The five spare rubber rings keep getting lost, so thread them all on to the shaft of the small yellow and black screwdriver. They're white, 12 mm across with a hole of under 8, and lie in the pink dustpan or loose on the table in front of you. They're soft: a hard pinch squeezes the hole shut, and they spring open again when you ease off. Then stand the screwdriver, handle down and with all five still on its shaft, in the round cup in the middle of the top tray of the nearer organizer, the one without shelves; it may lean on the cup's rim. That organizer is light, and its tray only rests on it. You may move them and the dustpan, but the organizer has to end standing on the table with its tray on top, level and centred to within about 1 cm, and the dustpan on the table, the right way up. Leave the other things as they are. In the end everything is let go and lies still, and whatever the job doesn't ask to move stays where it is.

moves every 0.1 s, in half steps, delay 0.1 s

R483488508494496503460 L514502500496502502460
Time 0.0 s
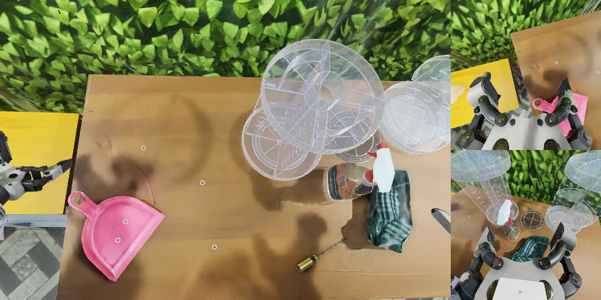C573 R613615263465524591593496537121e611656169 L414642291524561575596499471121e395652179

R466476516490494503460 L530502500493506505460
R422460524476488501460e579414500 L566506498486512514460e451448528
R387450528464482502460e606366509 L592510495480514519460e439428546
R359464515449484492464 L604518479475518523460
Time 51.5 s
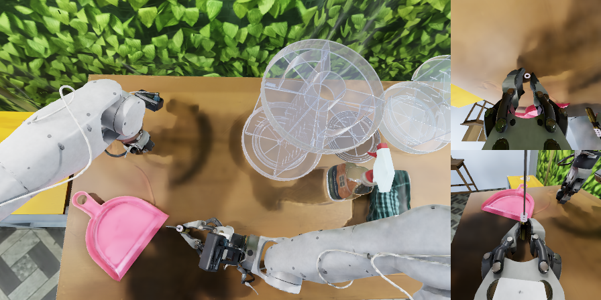C573 R488667246405511530529490595014e581587245 L454681303501600494591496458010e419586242

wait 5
L500492498
L500482498
L502450496
L503424494
L515406476501500494500
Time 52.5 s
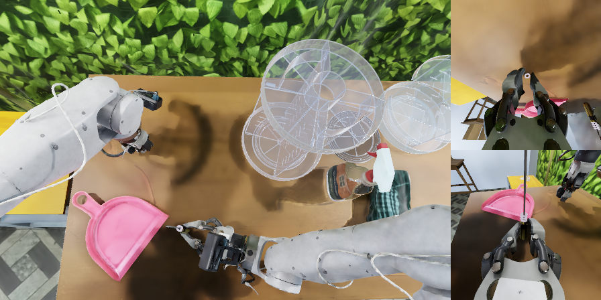C573 R488667246405511530529490595014e581587245 L454676302501600493591496458009e417583240

L525404455499500492500
L532406434497500490500
L539412423499500488500
L540414417498502486500
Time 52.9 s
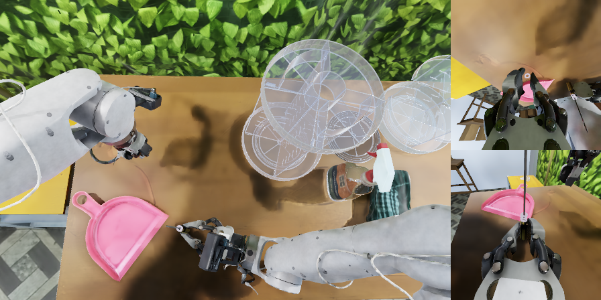C573 R488667246405511530529490595014e581587245 L459658292507599492591491459009e411573234

L542414416498502486500
L540416417499502488500
L540418415499502488500
L540432418499502490500
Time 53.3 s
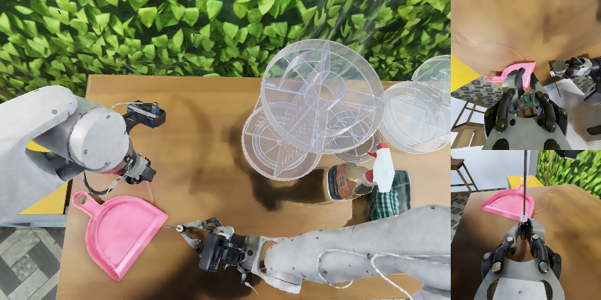C573 R488667246405511530529490595014e581587245 L468641272517598489589481459009e402565225

L539448421499502492500
L535474423
L532490430
L527498442
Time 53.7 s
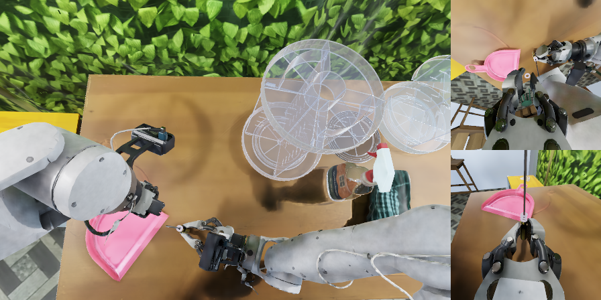C573 R488667246405511530529490595014e581587245 L475635257520597488588477459009e399562220

L521498455
L513498474
L506496487
L503496496
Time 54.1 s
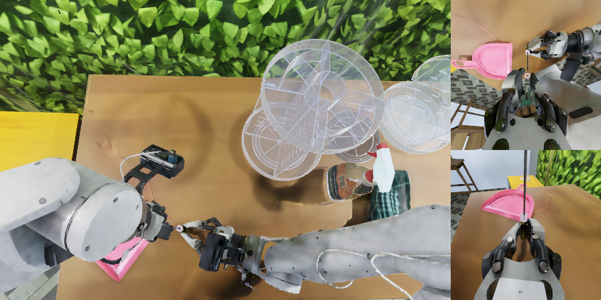C573 R488667246405511530529490595014e581587245 L478635251520597488588477459009e398562219

L502496498
hold
hold
hold
hold
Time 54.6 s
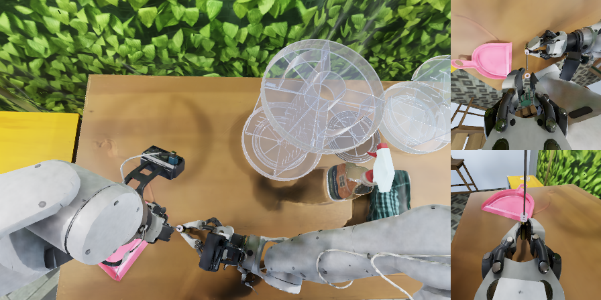C573 R488667246405511530529490595014e581587245 L478635251520597489588477459009e398562219

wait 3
L500502500
L500504500
L500510500
L500516500500500498500
L500520500
L500522500
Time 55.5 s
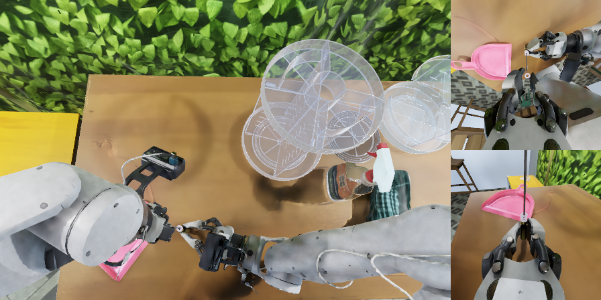C573 R488667246405511530529490595014e581587245 L479637251521597489588477459009e398563219

L502526498
L503532496
L505542495
L507550495
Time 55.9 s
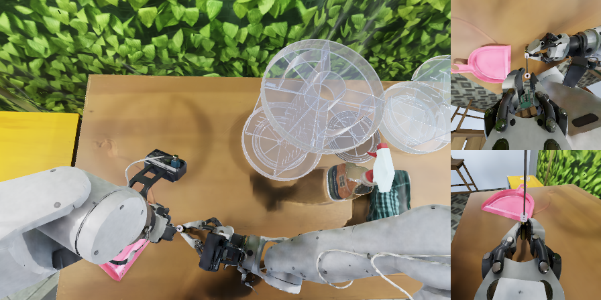C573 R488667246405511530529490595014e581587245 L480642251521597490588476458009e398565221

L507552495
L507550495
L505538495
L503528496
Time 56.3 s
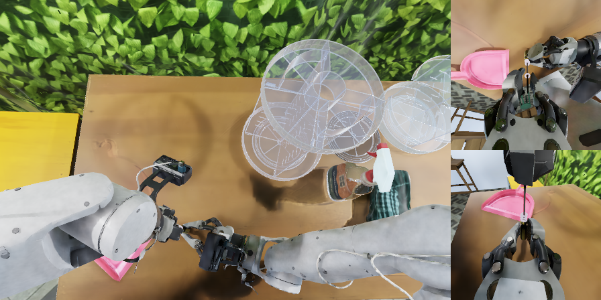C573 R488667246405511530529490595014e581587245 L481651250521597489588476459009e399567224

L502514498
L500508498
L500504498
L500504498
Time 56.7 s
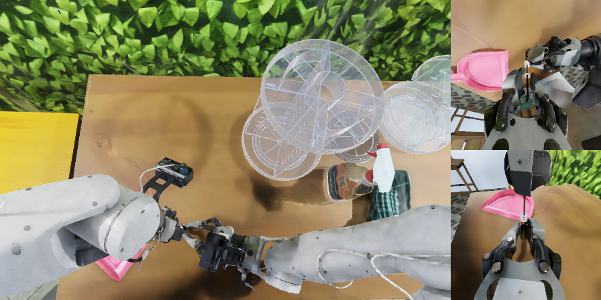C573 R488667246405511530529490595014e581587245 L482652250521597489588476459009e400568225

L500504498
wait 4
L498496500500500500512
L498490502500500500512
L492462503500500500508
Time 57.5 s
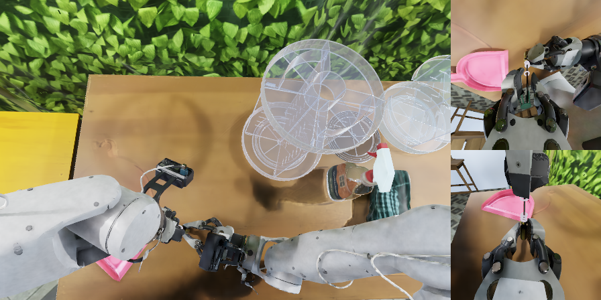C573 R488667246405511530529490595014e581587245 L481652250521597489588477458016e399568224

L489436507
L483408512
L477394513
R507486509 L454414518
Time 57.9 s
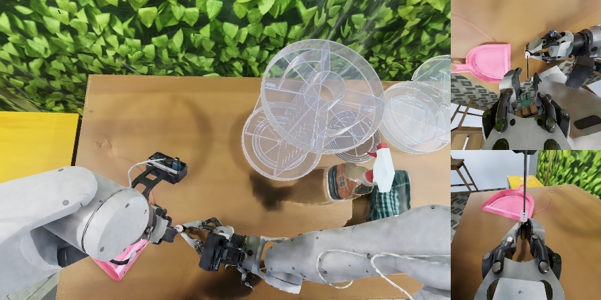C573 R488667246405511530529490595014e582586245 L478639250520597487588477458021e397564220

R514474518500502496490 L432440520
R529446539499504492490 L402474520503496506500
R539420552497504488490 L384492522503496512500
R545396559500506486490 L384500520504498520500
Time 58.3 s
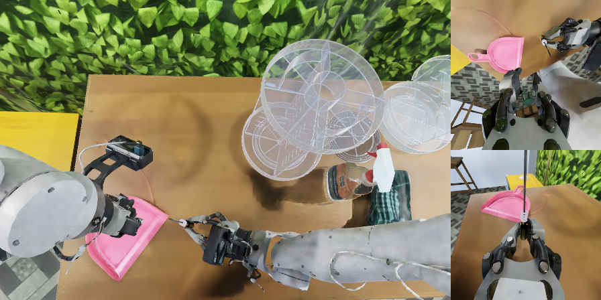C573 R493658252406517531529492595014e586574238 L459630254516598489589481458021e390563210

R545384557502506484490e558386400 L392498519507498523500
R542384549502504484490e557402390 L423496513506498519500
R540384546504504483490 L449496508505498511500e499480474
R541394541504506481490 L476498503503500506500e508472479
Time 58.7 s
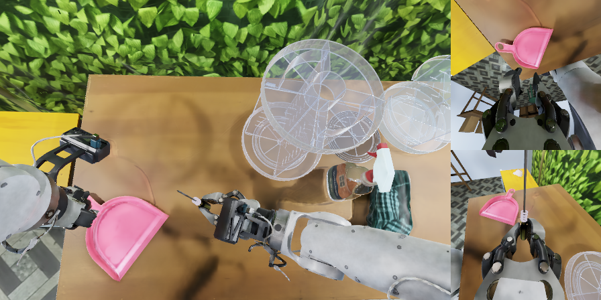C573 R501637261410530532530489595014e595554220 L442630257503600493591495458021e387563204

R541398539504506481490 L490496501
R545398541504506481490e527464406
R548400543504508483490e524476416
R548394545503510488490 Le517470488
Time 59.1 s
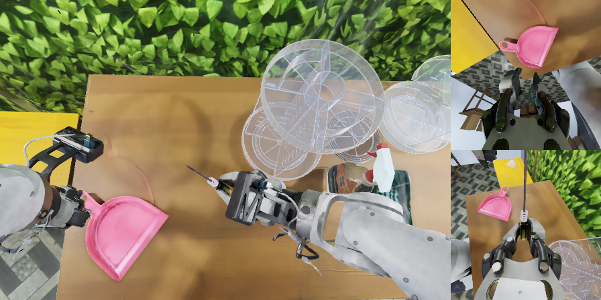C573 R509618268417543535532486594014e598544201 L441630257501600494591496459021e388559202

R550398544503510488490 Le520464485
R557400552503512490490 L496496500
R561404553499514494490e508496465
R570408560498516496490e514504480
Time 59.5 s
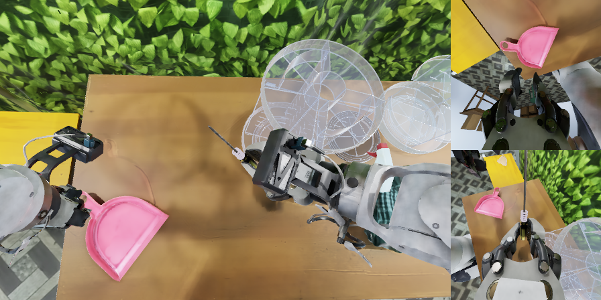C573 R518602275422549540537485592014e599541192 L441630257501600494591497458021e390556201

R576410563498516500490 Le523464487
R585426570497518504490 Le526460485
R594444575495520505490 L494498503
R596468573493520505490
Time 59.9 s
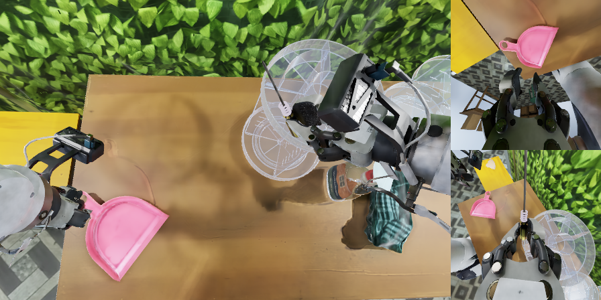C573 R533586287427550547547488587014e601542190 L441630257501600494591497458021e392552199

R593484569493520505490e532530532
R582502559493518505490e540536531 Le523470487
R568504548495516507490 Le527466487
R548508532497510504490 L496498500
